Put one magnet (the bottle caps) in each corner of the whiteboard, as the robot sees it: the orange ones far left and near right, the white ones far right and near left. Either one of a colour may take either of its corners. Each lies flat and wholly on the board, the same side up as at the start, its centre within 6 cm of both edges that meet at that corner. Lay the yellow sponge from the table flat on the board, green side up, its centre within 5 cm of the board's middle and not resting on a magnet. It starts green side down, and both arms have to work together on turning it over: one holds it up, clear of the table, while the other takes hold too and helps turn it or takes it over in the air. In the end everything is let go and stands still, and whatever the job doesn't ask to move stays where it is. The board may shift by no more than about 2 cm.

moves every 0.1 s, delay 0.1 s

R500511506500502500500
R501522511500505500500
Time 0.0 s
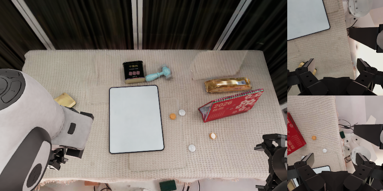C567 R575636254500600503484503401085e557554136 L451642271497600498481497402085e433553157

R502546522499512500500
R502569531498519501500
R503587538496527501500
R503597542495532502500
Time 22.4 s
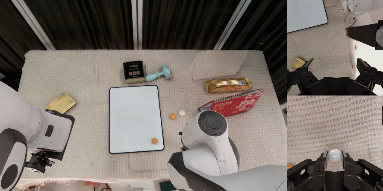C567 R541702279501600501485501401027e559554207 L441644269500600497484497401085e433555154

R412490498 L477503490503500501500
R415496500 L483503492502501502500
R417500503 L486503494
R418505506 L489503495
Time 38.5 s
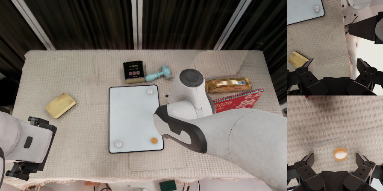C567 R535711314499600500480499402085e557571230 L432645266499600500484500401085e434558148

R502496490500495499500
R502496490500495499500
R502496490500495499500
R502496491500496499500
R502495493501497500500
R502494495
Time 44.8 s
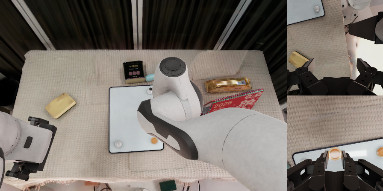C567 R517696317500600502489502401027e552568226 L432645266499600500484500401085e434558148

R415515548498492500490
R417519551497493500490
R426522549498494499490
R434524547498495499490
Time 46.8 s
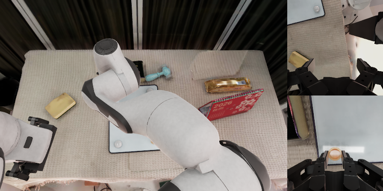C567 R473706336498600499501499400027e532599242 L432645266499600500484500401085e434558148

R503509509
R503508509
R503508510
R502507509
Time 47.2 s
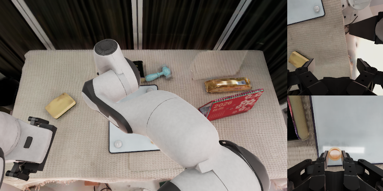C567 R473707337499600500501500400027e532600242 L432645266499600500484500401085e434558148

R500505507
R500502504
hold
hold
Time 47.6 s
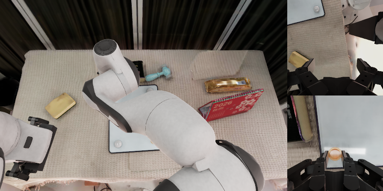C567 R473709339500600501501501400027e531603243 L432645266499600500484500401085e434558148

hold
hold
R501501499499500500525 L496508508500497500500
R501501499499500500525 L492516517500494500500
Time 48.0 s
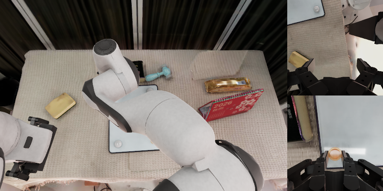C567 R473709339500600500501500400027e531603243 L432645266499600500484500401085e434558149

R501501499499500500525 L484532536501486500500
R500500499500500500517 L476548553500479500500
R497487498500500500506 L468562566498470499500
R495473496 L463571573495464499500
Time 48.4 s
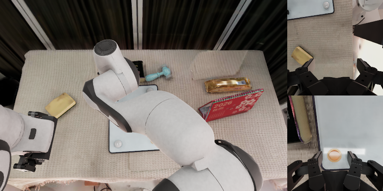C567 R474710338501600500501500400052e531603243 L431651273500600505498505400085e434554156

R510456484500501500533 L460574578494460499500
R527443471500503500533 L460574581494459499500
R552442457499505500531 L460574583495460499500
R573446446498506500519 L460574583496461499500
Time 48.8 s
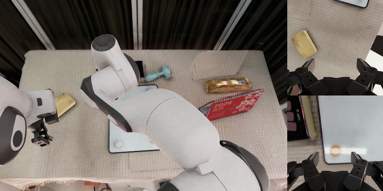C567 R475701338501600501500501400072e533597241 L422668291500600503537503407085e435547188

R586454438498508501507 L463572575497467500500
R590462433498509502500 L465569568498473500500
R589466430499509503500 L471560552498482501500
R586468430499508503500 L476551540498488501500
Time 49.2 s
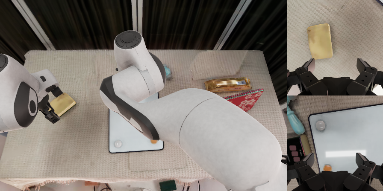C567 R497688329503600501492501400085e543576231 L415686310500600501565501424085e434551219

R578470434500506504500 L481540527499494501500
R570472439500504503500 L484531519500497500500
R555478448500503503500 L486524512
R542483456500501503500 L488520509
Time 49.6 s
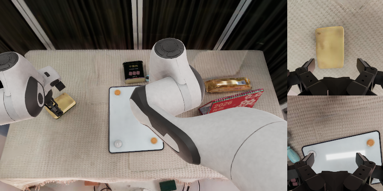C567 R521679316503600499485500401085e553561218 L413696317500600500570500429085e433557232

R528489465501500504500 L489516507
R519493472501499504500 L490514507
R513496477501499504500 L490513507
R510498480501499503500 L490513507
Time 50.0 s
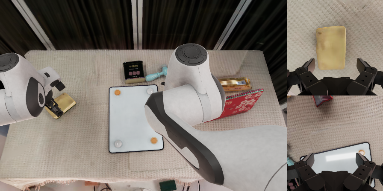C567 R530675309503600499484500401085e556555210 L412698317500600500571500429085e433558233

R507499483501500503500 L490513507
R504499484501500503500 L491512506
R503499485501499503500 L493510505
R503499486501499504500 L497506503
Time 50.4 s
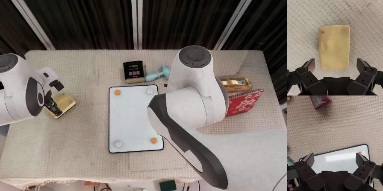C567 R531675308503600499484500401085e556555208 L410700318500600500571500429085e432559235

R502499486501499504500 L500501502
R503499486501500503500 L502497500
R504499486 L503495499
R503500487 L502496498
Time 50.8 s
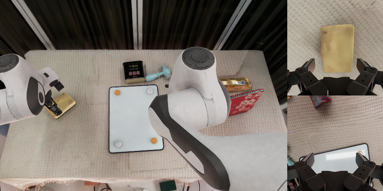C567 R531675307501600501484501401085e556554207 L409702319500600500570500429085e431560237

R501502491 L501496497
R499503495 L500496497
R498503500 L500496497
R498503502 L500496497
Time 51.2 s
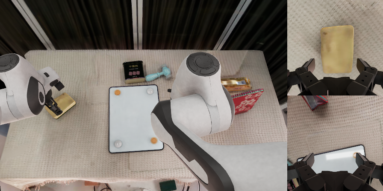C567 R532674304501600501484501401085e556553204 L409702320500600500570500429085e431560237

R498502503 L500497496
R498502504 L501498496
R499502504 L501499495
R499502504 L501500496
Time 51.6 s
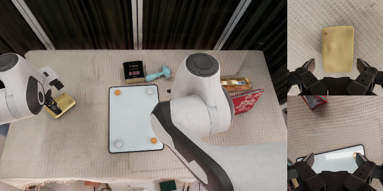C567 R532675304501600501484501401085e556553204 L409701320500600501570501429085e432560236

R499502504 L500500497
R499502504
R499501504
R499501504
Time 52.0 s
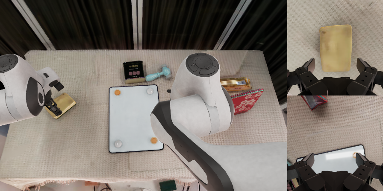C567 R532675304501600501484501401085e556553204 L410701319500600500570500429085e432560236

R499500503
hold
hold
hold
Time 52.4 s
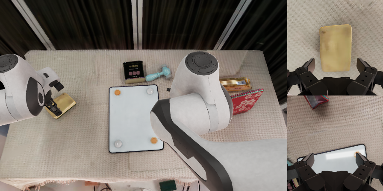C567 R532675305500600501484501401085e556553205 L410701319500600500570500429085e432560236

R501499498
R501499498
R501499498 L500508503
R501499498 L500516505500498500500
R501499498 L501523505
R501499498 L500530505
R501499498 L500529505
R501499498 L501526504
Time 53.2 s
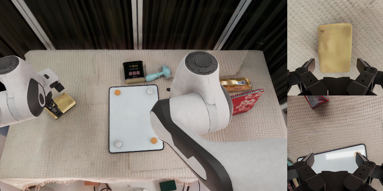C567 R532675305500600501484501401085e556553205 L410703318500600499571499430085e431560237

R501499498 L501520505
L502514507
L502510508
L502508508
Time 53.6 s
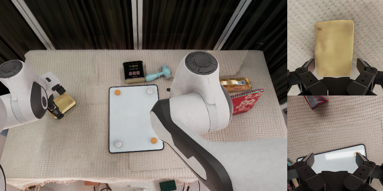C567 R532675305500600500484500401085e556553205 L409707317500600499572499430085e431562240

L502508508
L502508508
L502508507
L501507505
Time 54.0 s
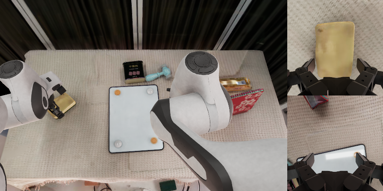C567 R532675305500600500484500401085e556553205 L410708318500600500571500430085e431563240

L500505504
L499502503
hold
L499498500
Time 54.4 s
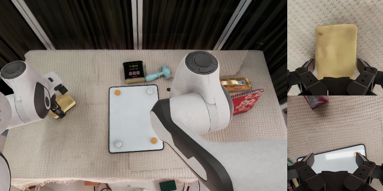C567 R532675305500600500484500401085e556553205 L410710319500600500571500430085e431564242

L500498499
L501498498
L501498498
L501498498
L501498498
L501498498
L501498498
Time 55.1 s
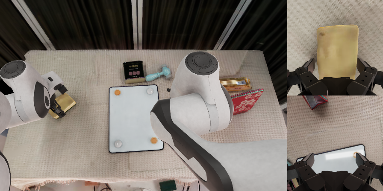C567 R532675304501600500484500401085e556553205 L410710320500600500571500430085e431564242

L500498498
L500498498
L500498498
L500498498
L500498498
L500498498
L500499497
L500499497499500500460
L500500498499501500460
L500500499500501500460
L500500500500501501460
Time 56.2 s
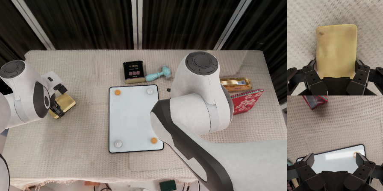C567 R532675304501600500484500401085e556553205 L410709319500600500572500430063e431564242

L500501499500501501460
L500502500500501501460
L500502500500501501460
hold
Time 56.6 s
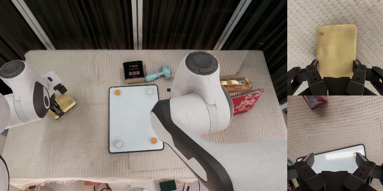C567 R532675304501600500484500401085e556553205 L410709319500600500571500430059e431563241

hold
L500489501
L500477501
L510454498502503494490
L519433494504506487490
R492497498501500507500 L541427487508511475490
R485494495502499513500 L558428481512515465490
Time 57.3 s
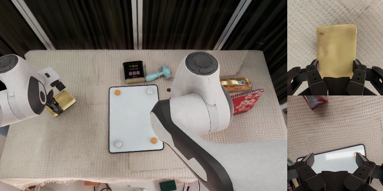C567 R532675304500600501484501401085e557553204 L414699319507600501568496427059e431559235

R474489490504499527500 L569445475514518459490
R470485486505498536500 L573462472515520457490
R479485488505498529500 L551481481511514470490
R481484488507499533500 L550488485511514469490
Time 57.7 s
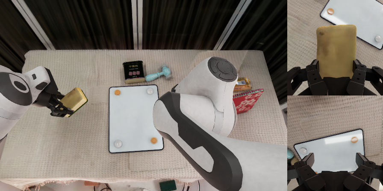C567 R524673303475597503483499401085e557552202 L434682312547588508548483414059e431552221

R477485488507499536500 L555488488512515465490
R477487491507498532500 L544490494510511472490
R476486490507498536500 L547491495511512469490
R471483490508498542500 L553490494512514464490
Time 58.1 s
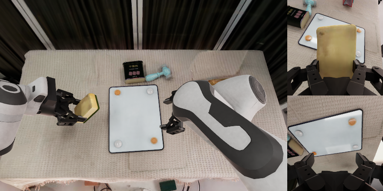C567 R519670300445583509482499402085e559550199 L449679306572569507528480406059e430552221

R465479490509498549500 L568486491514518456490
R465479492510498552500 L574486491514519453490
R467482496510499549500 L571488495513517457490
R468486501510500545500 L567490499511514462490
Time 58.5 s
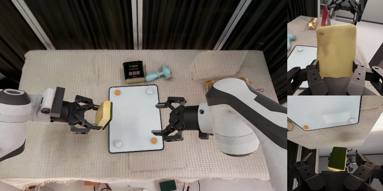C567 R510664294414549513484498401085e562551201 L469673298593535496501486401059e426556229

R472490505508500537500 L553492504509509471490
R475491507507501530500 L542492507506506477490
R479491510506501523500 L528492510504503484490
R482489514506501518500 L519492511503501488490
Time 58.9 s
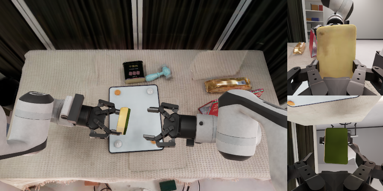C567 R502663291402517515485496401085e567556211 L486672293598509485485496401059e423564240

R486489516506501514500 L513493513503499492490
R488489517506501512500 L510494513502499493490
R492490516506502509500 L507496513501498495490
R495491516505502508500 L505497513501498495490
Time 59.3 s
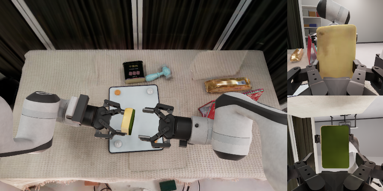C567 R499662291401507514486496401085e568559215 L490670293598504483483499402059e423565242

R497492515505502506500 L503499513500498496490
R497492515505502506500 L503499513500498496490
R497492515505502506500 L503499514500497496490
R497493514504502506500 L503499514500497496490
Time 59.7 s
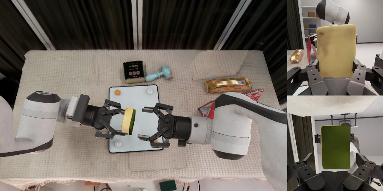C567 R498662291401505515485497401085e568559216 L490670293598503483483499402059e423566242

R498495512503501505500 L502500512500498497490
R499498508502501503500 L502501508
R500500505 L501501504
hold
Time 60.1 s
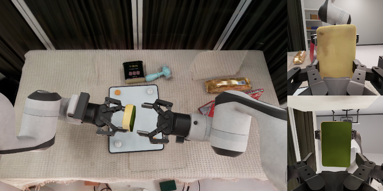C567 R498660295401501516484499401085e569561218 L491670296599501485485500401059e422567244

hold
R499498498 L499498499
R499498498 L499498499
R500498498 L499498499
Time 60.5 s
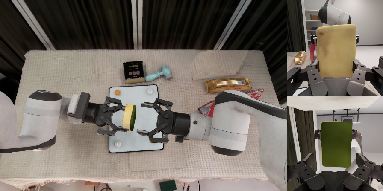C567 R498661295401500516484500401085e569561219 L491670296599500485485500401059e422568245

R500498498 L499498499
R501498498 L499498499
R501498498 L499498499
R501498498 L499498499
R501499498 L499498499
R501499498 L499498499
R501500498 L500499499
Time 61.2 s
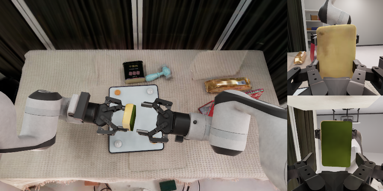C567 R497660295401500516484500401085e569561219 L491670296599500485485500401059e422568245

R501501498 L500499498
R500502498 L500500498
R500502498 L500501498
L500501498
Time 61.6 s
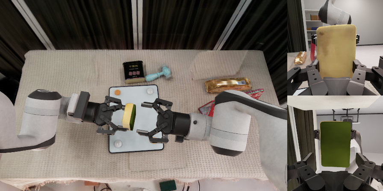C567 R497660295401500516484500401085e569561218 L491669297599500485485500401059e422567244

L500501498
hold
R492501503
R483502504
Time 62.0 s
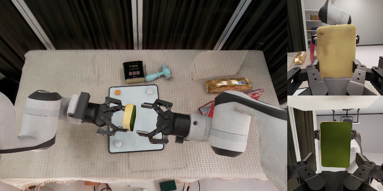C567 R498660294401500516484500401085e569561218 L491670296599500485485500401059e422567244

R475502504
R469503504
R471503504
R475503505
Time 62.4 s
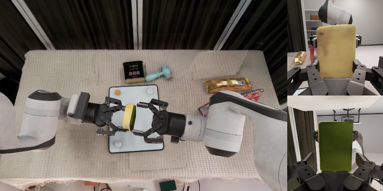C567 R493660295402501517483499402085e567561218 L491669296599500485485500401059e422567244

R482502507
R486502508
R490502508
R492503507
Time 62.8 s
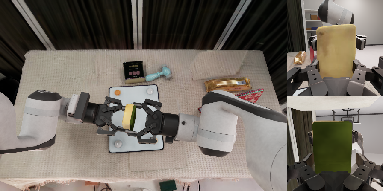C567 R488660295401501517483499401085e566561218 L491670296599500485485500401059e422567244

R493503507501499501460
R493503507501499501460
R493503507501499501460
R492503505501498501460
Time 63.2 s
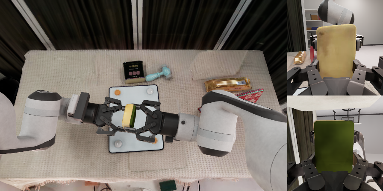C567 R489660295402501518482499402064e566561218 L491670296599500485485500401059e422567244

R491503503501498501460
R492503503501498501460
R493503502501498501460 L503499499
R495502501 L504499499
